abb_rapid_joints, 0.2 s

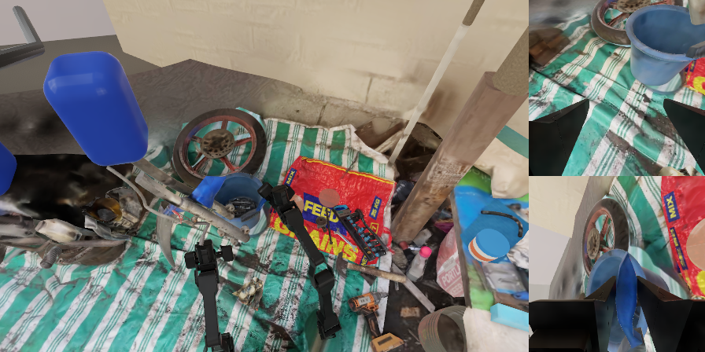R joints 16 113 117 -36 5 64, 550 -76 309, 84 15 -53, -36 -57 -74, 19. L joints 0 70 74 -45 0 0, 352 220 272, 76 1 -65, 1 -100 0, 86. Camera -207 93 1518, 58 -11 -81, -18 -98 0
T_ROB_R: MoveAbsJ [16.1,113.0,116.8,-35.5,4.5,63.6], vmax, fine, tool0;
T_ROB_R: g_MoveTo 18.6;
T_ROB_L: MoveAbsJ [0.1,69.9,73.9,-44.6,-0.4,-0.4], vmax, fine, tool0;
T_ROB_L: g_MoveTo 86.0;

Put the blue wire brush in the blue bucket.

T_ROB_R: MoveAbsJ [17.3,120.5,127.7,-30.7,6.0,62.0], vmax, fine, tool0;
T_ROB_R: g_MoveTo 0.0;
